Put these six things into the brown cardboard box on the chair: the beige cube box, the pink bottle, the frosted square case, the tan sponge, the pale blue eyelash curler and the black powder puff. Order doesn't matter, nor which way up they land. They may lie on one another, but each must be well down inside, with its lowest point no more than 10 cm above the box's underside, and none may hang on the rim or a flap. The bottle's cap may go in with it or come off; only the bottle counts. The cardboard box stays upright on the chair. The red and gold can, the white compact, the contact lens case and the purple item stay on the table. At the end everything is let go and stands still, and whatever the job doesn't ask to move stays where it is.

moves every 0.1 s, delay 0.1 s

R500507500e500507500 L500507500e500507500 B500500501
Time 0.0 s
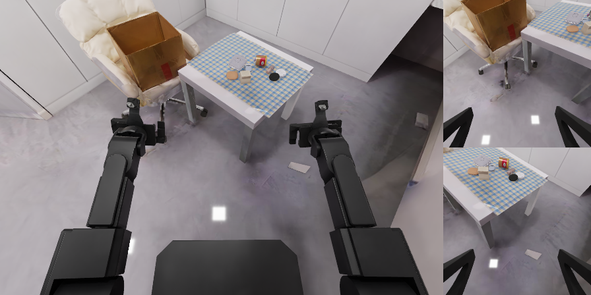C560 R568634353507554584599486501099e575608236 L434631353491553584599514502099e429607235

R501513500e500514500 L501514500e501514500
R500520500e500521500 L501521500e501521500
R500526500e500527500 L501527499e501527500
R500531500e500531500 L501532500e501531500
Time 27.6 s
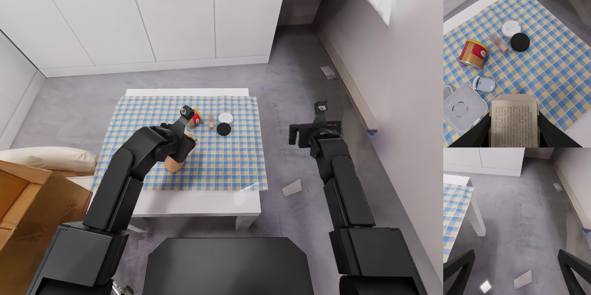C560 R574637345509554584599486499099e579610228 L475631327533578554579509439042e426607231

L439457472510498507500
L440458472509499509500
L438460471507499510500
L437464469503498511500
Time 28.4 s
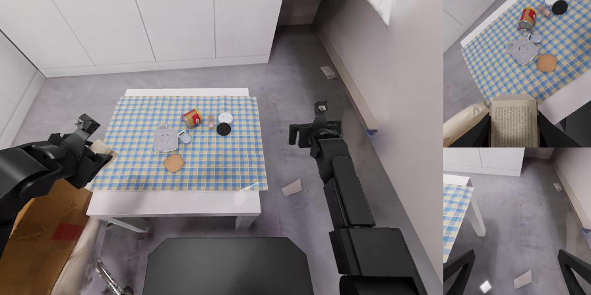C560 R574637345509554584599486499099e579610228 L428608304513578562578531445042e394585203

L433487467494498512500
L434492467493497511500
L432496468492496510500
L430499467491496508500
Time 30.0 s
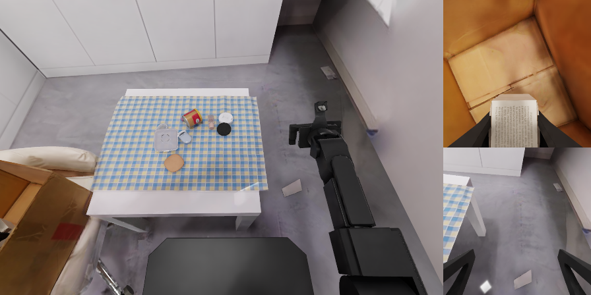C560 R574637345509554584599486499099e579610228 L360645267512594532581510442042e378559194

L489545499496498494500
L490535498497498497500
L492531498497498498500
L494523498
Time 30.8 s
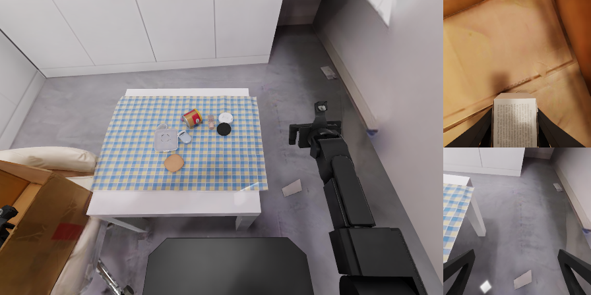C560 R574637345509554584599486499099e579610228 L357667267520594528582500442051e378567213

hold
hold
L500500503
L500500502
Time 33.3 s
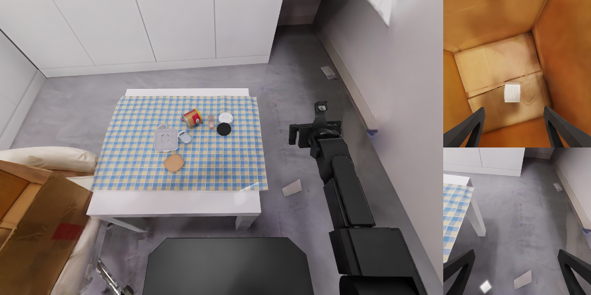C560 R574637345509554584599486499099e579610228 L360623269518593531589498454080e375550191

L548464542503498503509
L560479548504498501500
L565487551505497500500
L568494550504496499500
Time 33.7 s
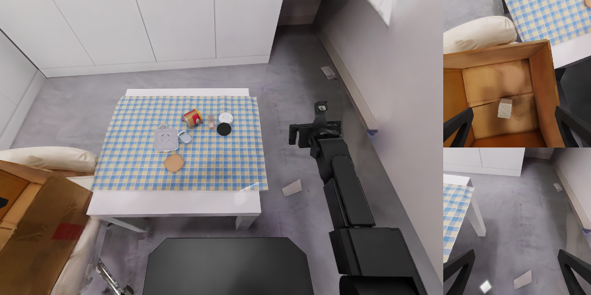C560 R574637345509554584599486499099e579610228 L375612284511593535594501466098e375550193

L567495548504495499500
L567498546505495498500
L568501545505494497500
L566506545504493498500
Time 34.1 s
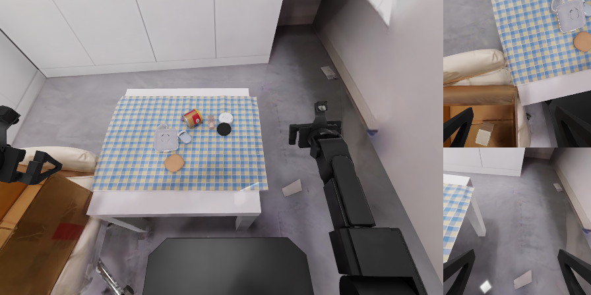C560 R574637345509554584599486499099e579610228 L397611302506591540598503479098e377563207

L567509546505494497500
L564518544504494497500e533545553
L561524541503493497500e537540551
L553534538501493498500
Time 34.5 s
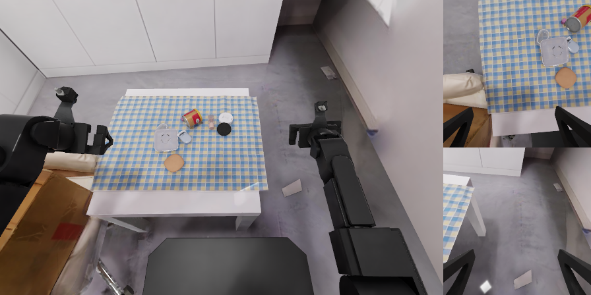C560 R574637345509554584599486499099e579610228 L421616320501588547600503492098e390583226

L549542537501492498500
L544547531499492498500
L538547527498493498500
L529542524499494500500
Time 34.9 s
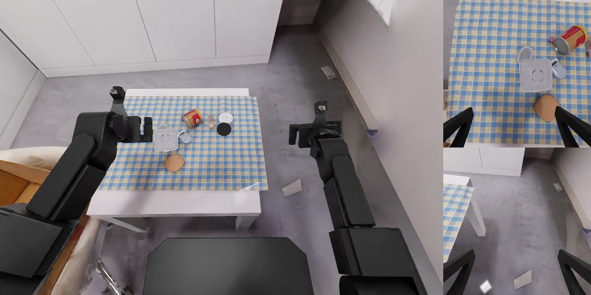C560 R574637345509554584599486499099e579610228 L440629334498587550600500504098e407596241

L525539521498495500500
L520533516498497500500
L516528514498497501500
L510521509
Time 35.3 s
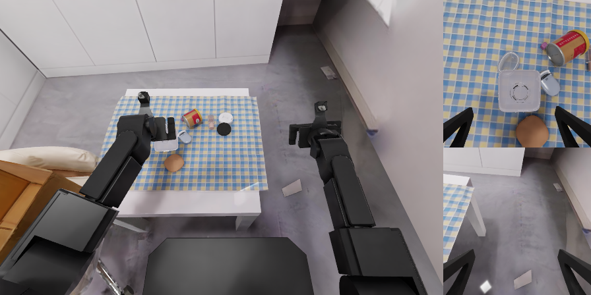C560 R574637345509554584599486499099e579610228 L450641342496586550600499510098e420601248

L509516507
L504510504
L500506502
L499503501
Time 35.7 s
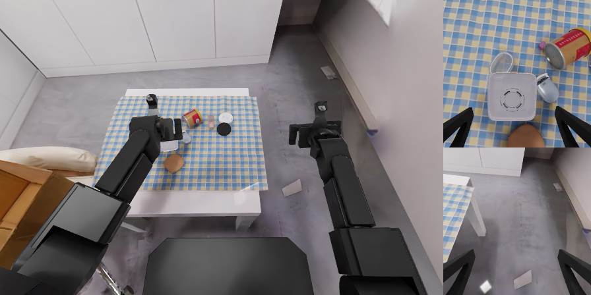C560 R574637345509554584599486499099e579610228 L453646345495587549599500511098e424602251

hold
hold
hold
hold
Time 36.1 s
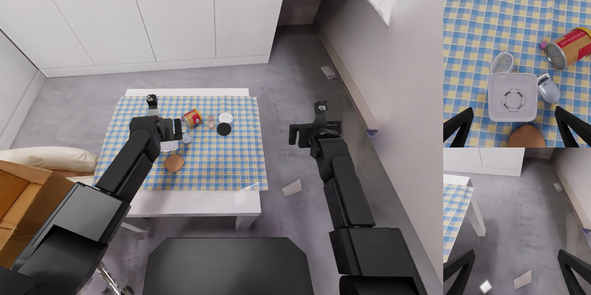C560 R574637345509554584599486499099e579610228 L452646345494587549599500511098e424602251

hold
L499507499
L499513497501501500500
L499523497500502499500
L499530496
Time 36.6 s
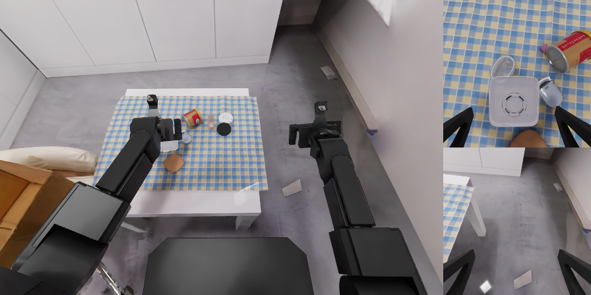C560 R574637345509554584599486499099e579610228 L452647346494585552600501510098e424602251

L497533495496500500500
L498529496496500500500
L499521499
L499515501
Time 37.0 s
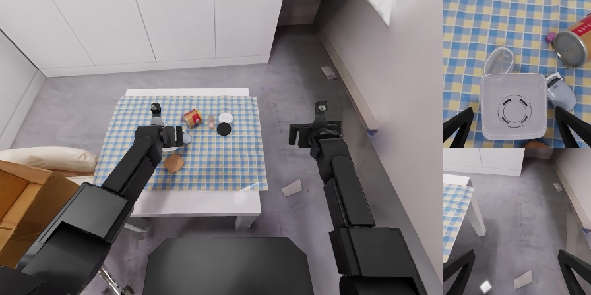C560 R574637345509554584599486499099e579610228 L451657346495586550600501508098e425602251

L500508502
L501504500
L501502499
hold
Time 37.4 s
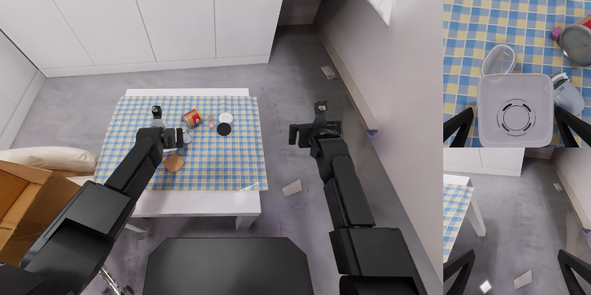C560 R574637345509554584599486499099e579610228 L451660346494587550600502508098e426602252

L501502499500499498494
L501502500500499499494
L501501499500500499488
L500501499500500499488
L499501499500499500488
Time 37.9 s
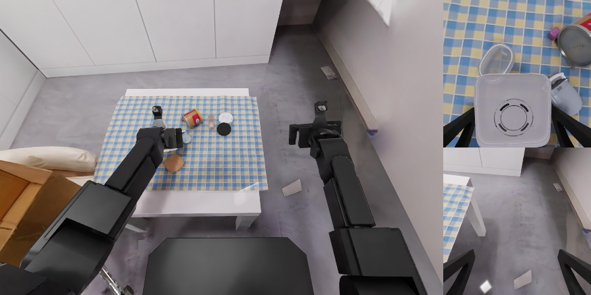C560 R574637345509554584599486499099e579610228 L452660346495587550600501508087e426602252

L498501499500499500488
L499501499500500500494
L499501499500500499494
L499501499500500499494
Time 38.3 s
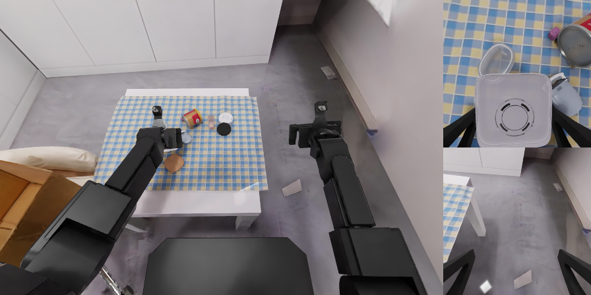C560 R574637345509554584599486499099e579610228 L452660346495587550600501509084e426602252

L499501499500500500504
L498501499
L498501499
L498501499
L498501499
hold
hold
hold
L498501500
L498501500
L498501500
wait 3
L499493500
L500485500
L501466502504501498500
L498453502507501498500
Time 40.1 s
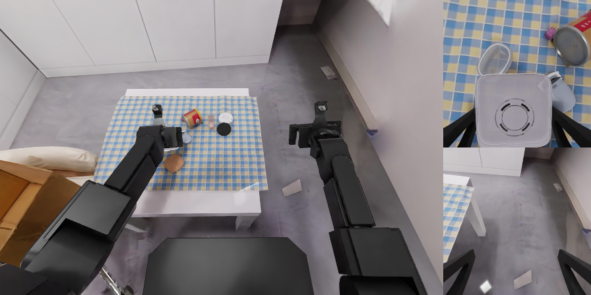C560 R574637345509554584599486499099e579610228 L453657346497587548600499508084e426602252

L488439498511503498500
L484432494514505497500
L471433483514507497500
L463438475514507499500
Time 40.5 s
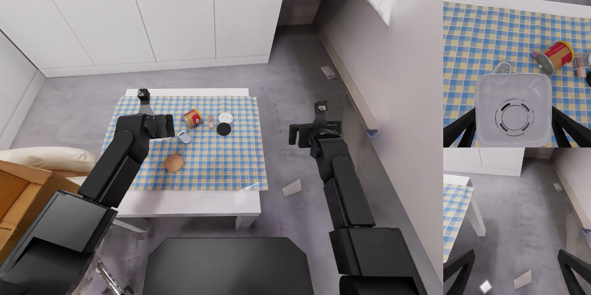C560 R574637345509554584599486499099e579610228 L450635344504581559600492503084e417600245

L453446468512507503500
L453451465510508504500
L449457463508509507500
L446463461506509508500e454459449
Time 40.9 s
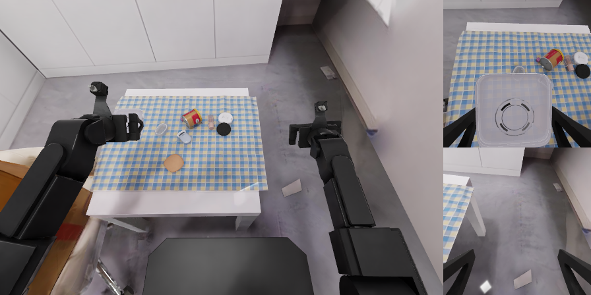C560 R574637345509554584599486499099e579610228 L433616332511572568599493492084e398591228

L444473458503509510500e457452447
L444478458503508510500
L442487456501509511500
L440492457499509511500
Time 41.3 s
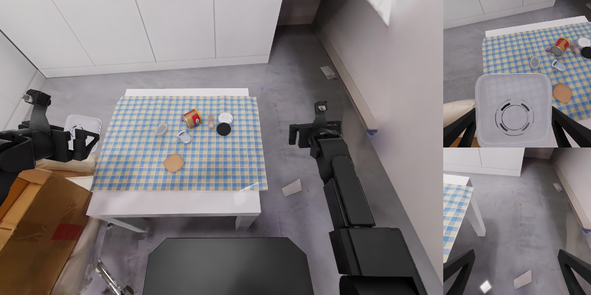C560 R574637345509554584599486499099e579610228 L412606316513569571598504478084e382572208

L438499456497508511500
L433503457496506511500
L433507456495506510500
L433509458496506510500
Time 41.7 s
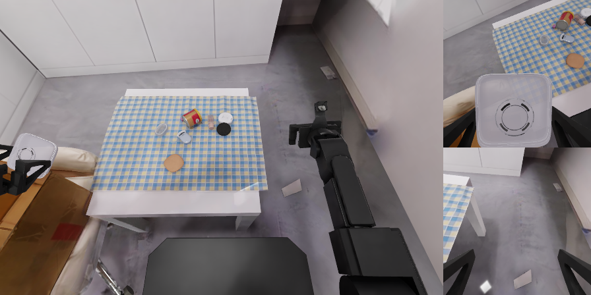C560 R574637345509554584599486499099e579610228 L392604299516571568592515463084e375551193

L436521462495504508500
L442531466494503506500
L456549473491504504500
L466560479490504501500
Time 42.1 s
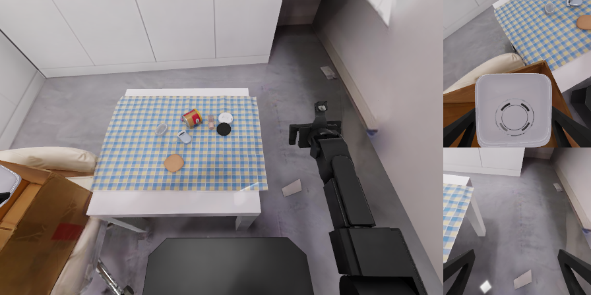C560 R574637345509554584599486499099e579610228 L372613286516575564586522453084e375544188

L482571488487505497500e490516541
L487572494486504496500e493527548
L490568500489503496500
L488564498489501497500
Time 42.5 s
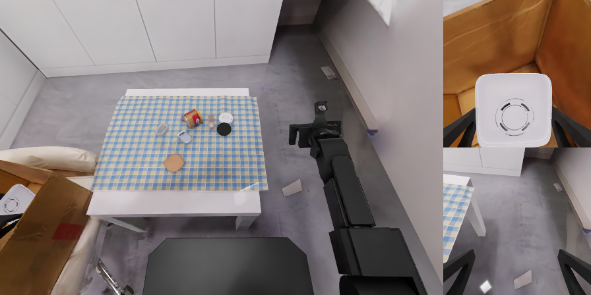C560 R574637345509554584599486499099e579610228 L368639282525583551581510443084e373550201

L490557497492498497500
L496555495494497496500
L501550491494497497500
L500541495496497498500
